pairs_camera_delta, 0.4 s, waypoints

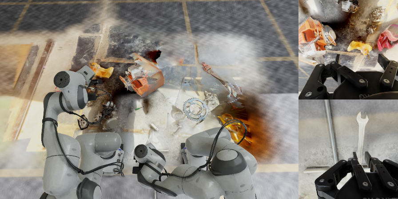R -34 418 1101, 2 46 89, -100 -5 4, 24. L -349 -100 979, 1 -6 100, -100 6 1, 88. Camera 1232, -1 -46 -89

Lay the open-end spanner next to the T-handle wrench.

R: position x=-6 y=+25 z=+13 rotation rx=+0.0 ry=-2.0 rz=-4.0 grip=-24
